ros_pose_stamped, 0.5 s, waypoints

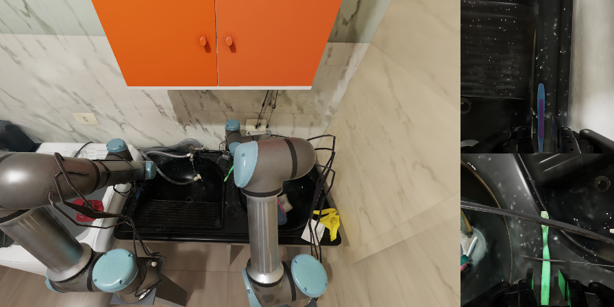R 600 -57 64, -1 -1 -100, 42 91 -1, 37. L 437 468 70, 0 7 -100, -4 100 7, 30. Camera -120 -48 971, 67 0 -75, 2 -100 2
right_pose: {position: {x: 0.6001, y: -0.0567, z: 0.0637}, orientation: {x: -0.215, y: -0.977, z: 0.004, w: 0.003}}
right_gripper: {position: 0.0371}
left_pose: {position: {x: 0.4370, y: 0.4683, z: 0.0698}, orientation: {x: 0.021, y: -0.999, z: -0.036, w: 0.002}}
left_gripper: {position: 0.0303}

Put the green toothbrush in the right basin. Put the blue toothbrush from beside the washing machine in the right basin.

right_pose: {position: {x: 0.6005, y: -0.0552, z: 0.0163}, orientation: {x: -0.220, y: -0.976, z: 0.001, w: 0.000}}
right_gripper: {position: 0.0375}
left_pose: {position: {x: 0.4482, y: 0.4715, z: 0.0271}, orientation: {x: 0.016, y: -0.999, z: -0.034, w: -0.001}}
left_gripper: {position: 0.0298}
